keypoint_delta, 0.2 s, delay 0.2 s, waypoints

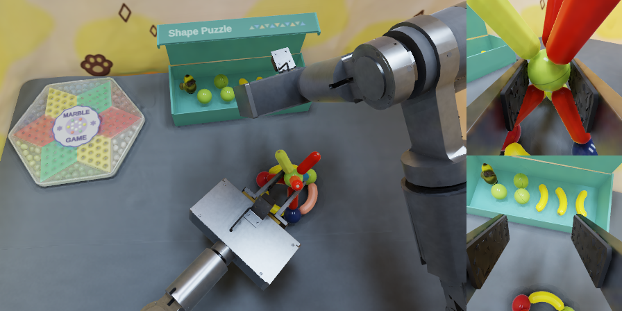R 63 478 346, -19 82 55, 95 0 32, 52. L 99 561 204, 66 19 72, 74 1 -68, 33. Camera 647, -1 91 41, 100 1 0

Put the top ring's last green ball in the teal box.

R561459472503502496493502496 L496502500493499507502500496
